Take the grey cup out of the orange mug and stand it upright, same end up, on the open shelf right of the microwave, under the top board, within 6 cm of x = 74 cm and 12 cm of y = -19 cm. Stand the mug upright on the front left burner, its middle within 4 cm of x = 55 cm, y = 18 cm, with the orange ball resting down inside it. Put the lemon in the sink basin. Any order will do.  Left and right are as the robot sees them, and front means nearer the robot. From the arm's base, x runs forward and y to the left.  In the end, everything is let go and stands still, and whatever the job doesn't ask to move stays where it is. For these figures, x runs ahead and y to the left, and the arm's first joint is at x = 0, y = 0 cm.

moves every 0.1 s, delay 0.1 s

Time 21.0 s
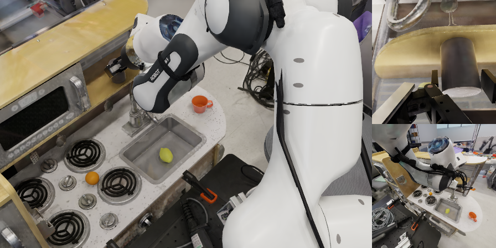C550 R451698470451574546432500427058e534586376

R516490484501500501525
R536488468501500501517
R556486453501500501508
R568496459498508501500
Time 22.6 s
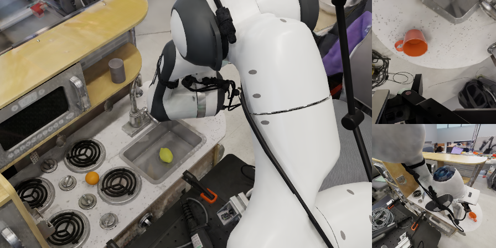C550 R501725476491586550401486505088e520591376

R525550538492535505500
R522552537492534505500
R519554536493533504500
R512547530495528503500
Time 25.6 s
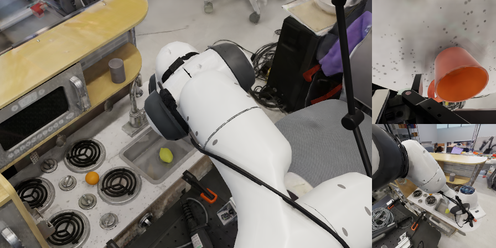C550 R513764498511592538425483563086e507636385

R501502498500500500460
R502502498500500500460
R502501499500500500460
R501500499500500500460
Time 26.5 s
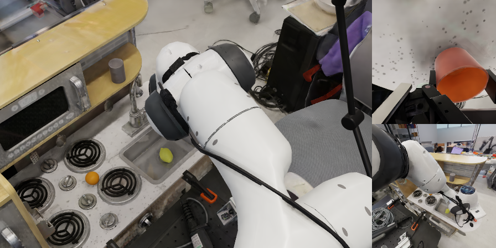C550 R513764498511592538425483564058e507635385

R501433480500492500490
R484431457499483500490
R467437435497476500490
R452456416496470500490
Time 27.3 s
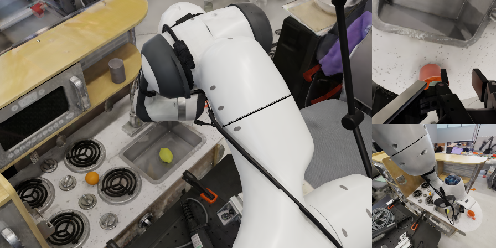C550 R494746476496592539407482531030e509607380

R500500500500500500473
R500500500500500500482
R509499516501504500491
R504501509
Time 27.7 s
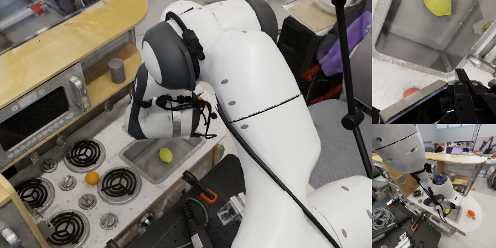C550 R487746465491592538403482519000e510602378

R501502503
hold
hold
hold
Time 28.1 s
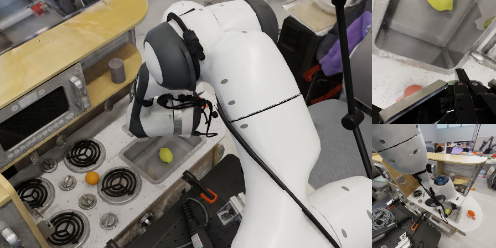C550 R488747466491592538403482519000e511603379

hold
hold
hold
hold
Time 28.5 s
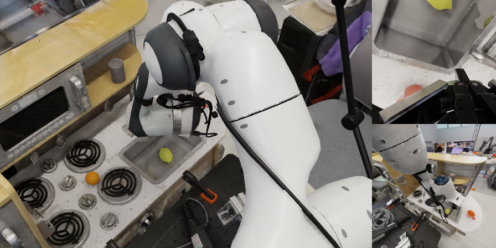C550 R488746467491592538404482520000e511603379

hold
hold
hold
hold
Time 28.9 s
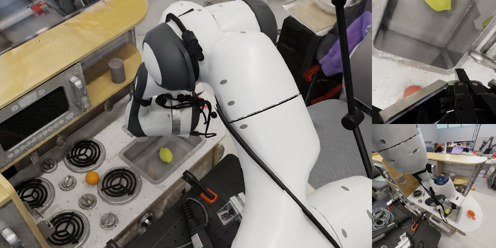C550 R487746466491592538404482520000e510603379

hold
hold
hold
hold
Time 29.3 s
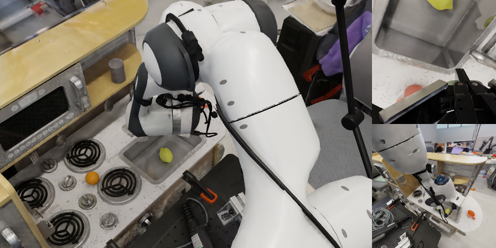C550 R488746466491592538404482520000e510603379

hold
R506501508500505500540
R513502516500510500540
R526504533500519500540
R534507547501527500540
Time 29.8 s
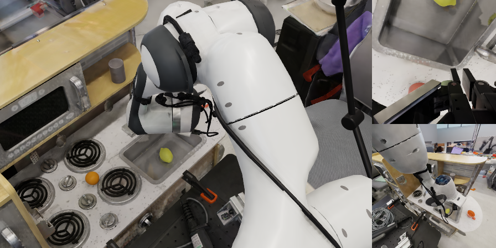C550 R491747469494592538404483524016e509604378

R539509556501533500540
R539511561502535500540
R530512552503529500540
R522513543503523500540
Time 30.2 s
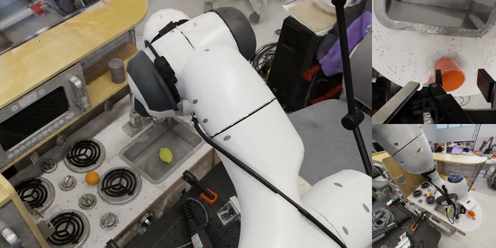C550 R503747483506593537416484552050e502612378

R513513527502515500533
R508511515502509500525
R504508508501506501516
R503506503501504501508
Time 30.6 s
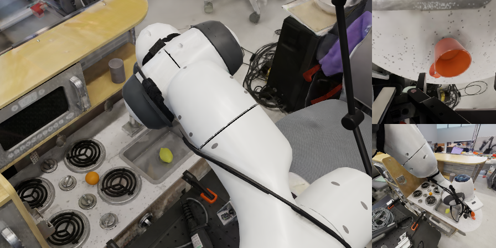C550 R507749491511592538423484562084e499620378

R503504502500504501500
R503503501500504501500
R503502500
R502502500
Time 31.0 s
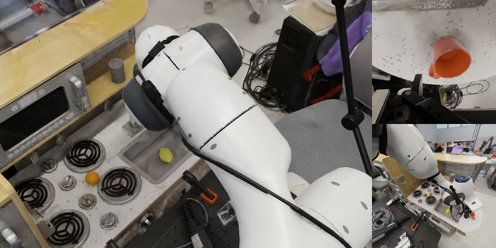C550 R507749491512592538425483564088e499621378

R502502500
hold
hold
hold
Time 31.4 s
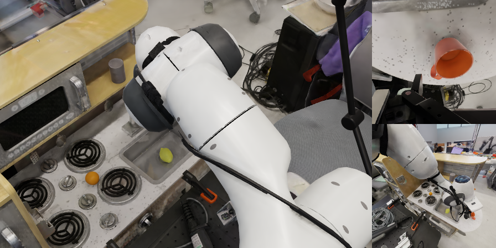C550 R507750491512592538426483565088e499622378

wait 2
R501510504499498499500
R503521508498497498500
R504533513498497497500
R505542517499497498500
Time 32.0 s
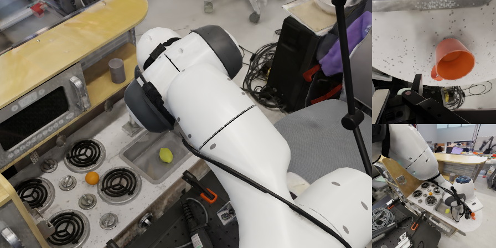C550 R508752492512592537425485564088e500624379

R504539517
R502533516
R499521512
R496511508
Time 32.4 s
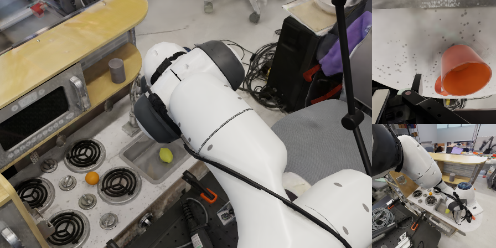C550 R510762495514592536423487563088e502634382

R495504505
R495500503
R496499502500500500460
R498500501500500500460
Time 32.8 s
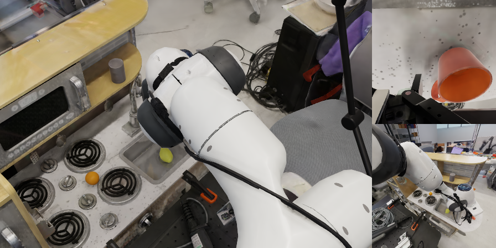C550 R510764497513592536423486562086e503638382

R499501500500500500460
R500501500500500500460
R501501500500500500460
R501501500500500500460
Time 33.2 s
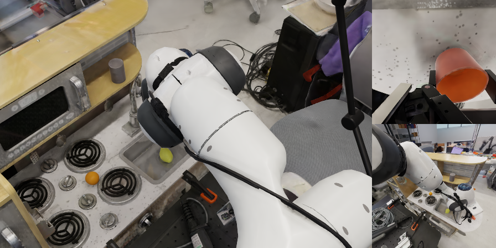C550 R509764497513592536423486562058e503638382

R500501500500500500460
R500501500500500500460
R502490498500499500490
R503478497500497500490
R502455489500494500490
R501433481500492500490
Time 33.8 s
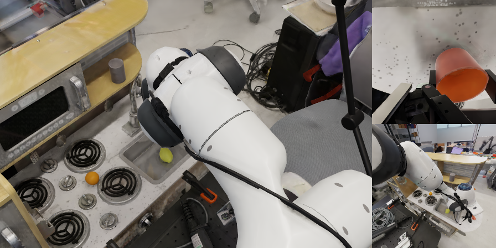C550 R509763497513592537423486562058e503636382

R486431457499483500490
R469438433497476500490
R452457412496469500490
R445472401496466500490
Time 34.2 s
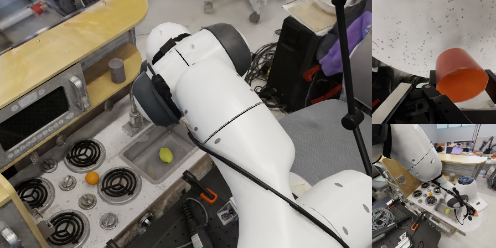C550 R506748493508591540415486550058e503621381

R446481398497464499490
R450484401498464498490
R454483406499464498490
R456481410500464498490
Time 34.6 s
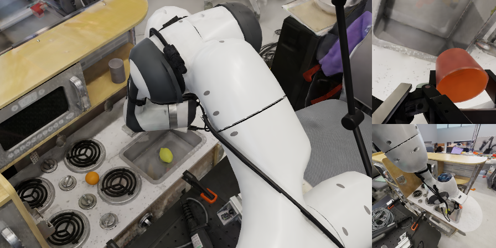C550 R487747468495592538403486520058e505605377

R455480413500464498490
R455480415501464498490
R455481417501464499490
R455482419501464499490
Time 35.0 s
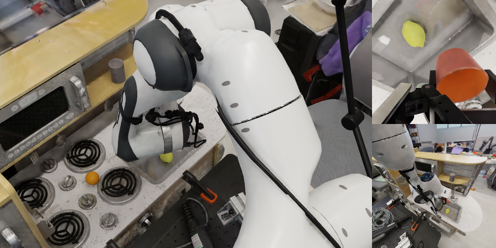C550 R470746445483593533402486486058e507598374

R456483422501464499490
R457483425502463499490
R456483428502463500490
R455484429502463500490
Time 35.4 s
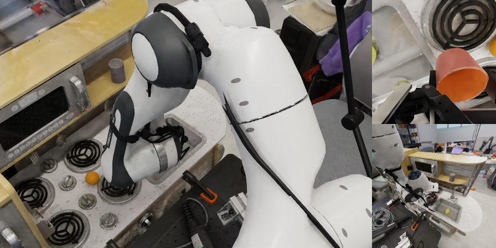C550 R453745423472593524413485453058e506595372

R454485430502464500490
R454486431503464500490
R454487431503464500490
R453489430502463499490
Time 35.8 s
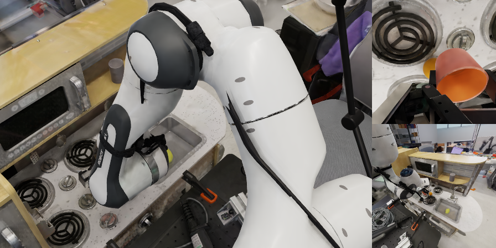C550 R436743403463592513434484426058e505594370

R456500436502466499490
R458510444502469499490
R465525460503479499490
R470539471502487500490
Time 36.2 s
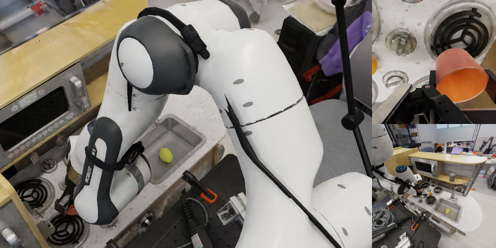C550 R422743384461592501460484410058e500596367

R479544482502493500490
R486543491503496500490
R492534500503497501490
R494525504504498501490
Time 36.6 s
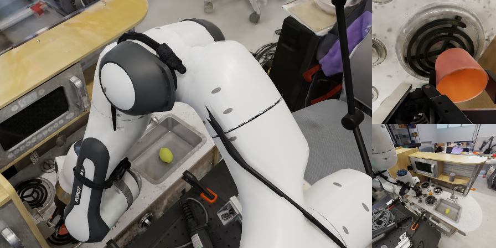C550 R417755376462593497466483407058e493604367

R496513505504498502490
R497505505504498502490
R498500503504498501490
R499499502503498501490
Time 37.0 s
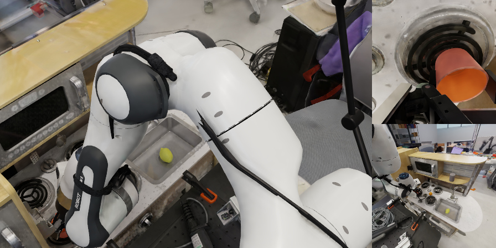C550 R416760377462592497467484407058e491610368

R500499501503498500490
R500499500503498500490
R500499500503499500490
hold
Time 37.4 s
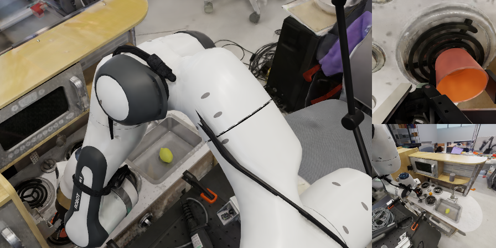C550 R415760378461592498468485407058e491610368

hold
R502499500
R503498500
R503499500
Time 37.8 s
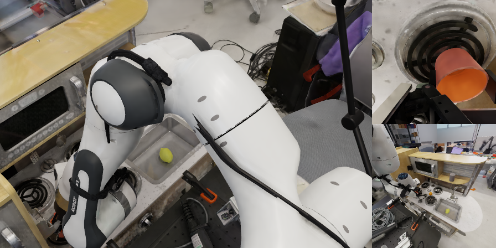C550 R415760377461592500468486406058e489610366

R503499500
R503499500499500500530
R503499500499500500530
R503499500499500500530
R502498499499500500523
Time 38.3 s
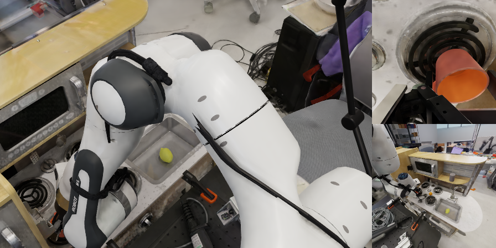C550 R415760378461592500468486406069e489610366

R504489498500500500514
R506479498500500501506
R515464505500501501500
R524451513500503502500
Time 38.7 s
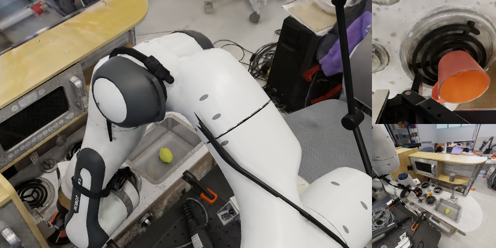C550 R417758378461592500467487406088e491608367

R530460535500507503500
R534474552500510504500
R535491565501513504500
R532503570501514505500
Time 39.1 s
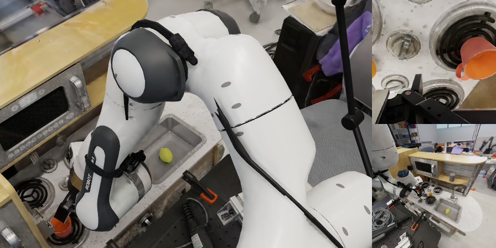C550 R425749389459591504460487409088e500601370

R525509566501513506500
R517513562501512507500
R507513550501510507500
R500513539500508506500
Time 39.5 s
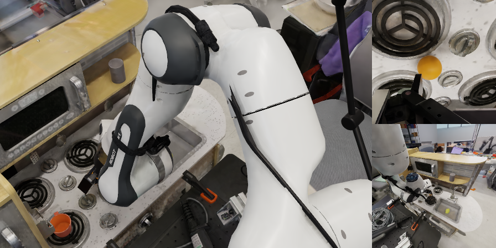C550 R437749409458590512448487416088e510602378

R492510522500504505500
R488507511500502504500
R486504505500501503500
R487503503
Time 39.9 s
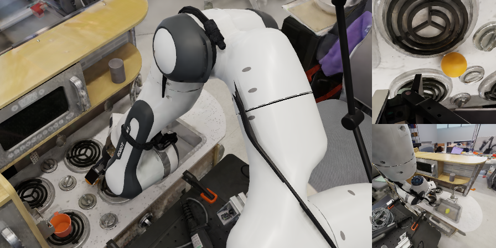C550 R439751416456589514444485418088e514606382

R488503503
R490503503
R491504503
R494504502
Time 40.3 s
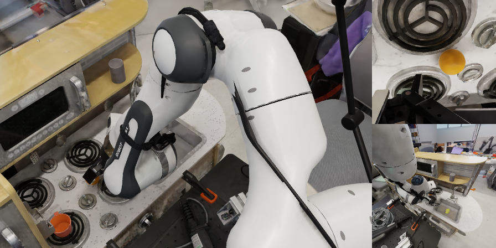C550 R437751417455588514445485418088e513607382

R496503501
R498501500
hold
hold
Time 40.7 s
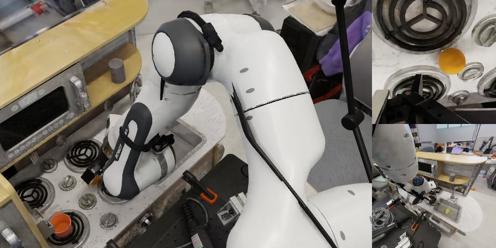C550 R436752417454588514444484418088e513609383

R501498500
R502498500
R502498500
R502498500
R502498500
R502498500
R502498500
R497508503500500500484
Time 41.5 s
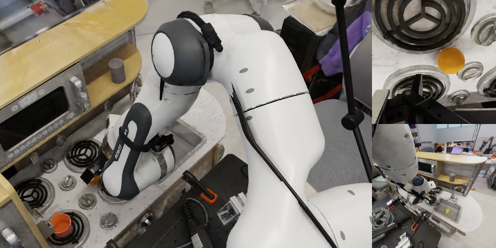C550 R435752417454588514444484419088e513609383

R491518506500500500484
R484530509500500501480
R478542510500500501489
R479543508500500500493
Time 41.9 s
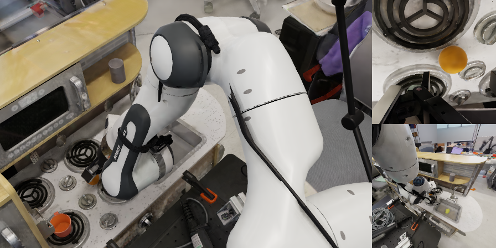C550 R434754418454587515444484419069e512612383

R482540507
R488529505
R492519505
R496513504
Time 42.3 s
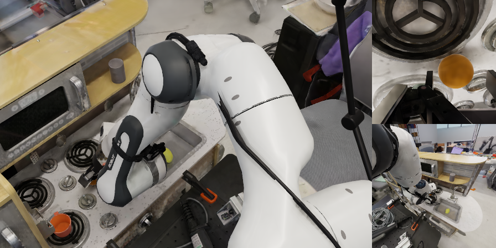C550 R429763419453587515445485418064e508620384

R499509503
R500509502499500499460
R500509501499500499460
R500508500499500500460
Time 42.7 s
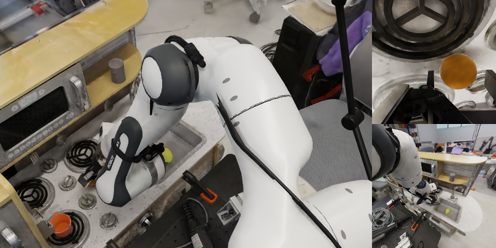C550 R429764420453587515445485418057e508622384

R500506500499500500460
R500504500499500500460
R500504499499500500460
R501504499499500500460
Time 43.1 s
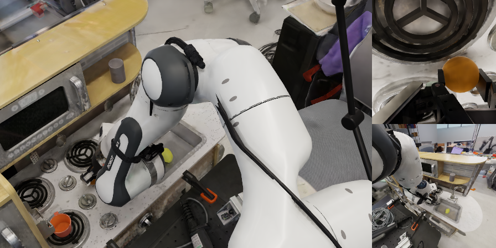C550 R428765421454587515444485418041e508623384

R501504498499500500460
R501504498
R501504498
R501504498
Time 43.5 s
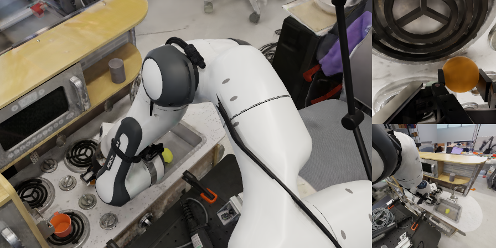C550 R428765421453587515444484419041e508623384

R501504498
R501503498
R501503498
R501503498
R504492497501495499490
R507481496501491499490
R513457492503482499490
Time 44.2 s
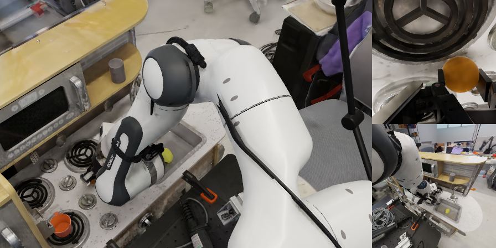C550 R428765421453587515445484418041e509622384

R519433490505475499490
R515420471506470499490
R510417452507467497490
R496437428508466496490
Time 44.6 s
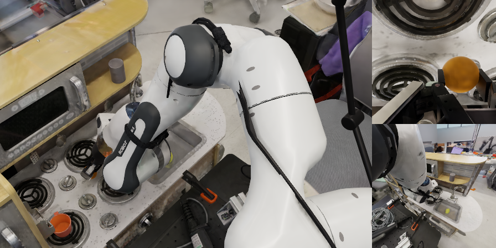C550 R429753419450586507464487408041e518616387

R484458411508465496490
R475476404508465496490
R471485405508465497490
R476499424508471498490
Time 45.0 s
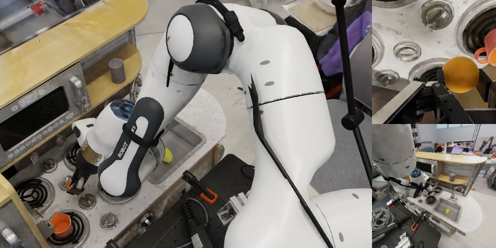C550 R422743395451587495496492400040e517605383

R482509442507477498490
R493518468506486499490
R499525486505492500490
R500522500504496501490
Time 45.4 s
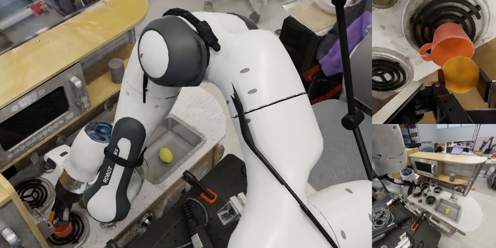C550 R415747376456589488517495402040e507606378

R499517505504497503490
R497508506503498503490
R496500505503498503490
R496495503503498503490
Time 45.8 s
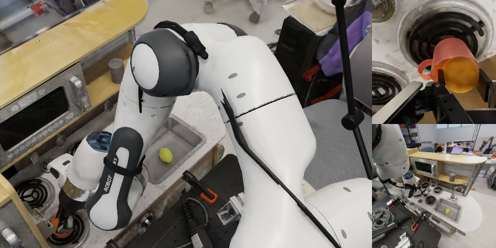C550 R416754376456589488519496402040e504611378

R497495502503498502490
R498496501503498502490
R498495501503498502490
R498496501503498502490
